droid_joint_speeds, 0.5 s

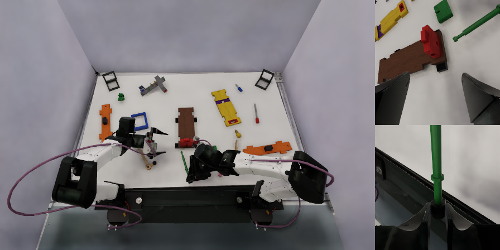R joints 64 75 36 -15 -10 54, 84 -8 61, 11 60 -79, 25 -79 -56, 19. L joints -12 75 30 -6 68 79, 233 109 104, 4 -95 -30, -87 11 -48, 78. Camera -184 -1 961, 51 1 -86, 0 -100 -1

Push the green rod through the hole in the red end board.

[-0.06, 0.05, -0.18, 0.30, -0.02, 0.25, 1.00, -0.01, 0.00, -0.01, 0.02, -0.01, -0.02, 0.16]
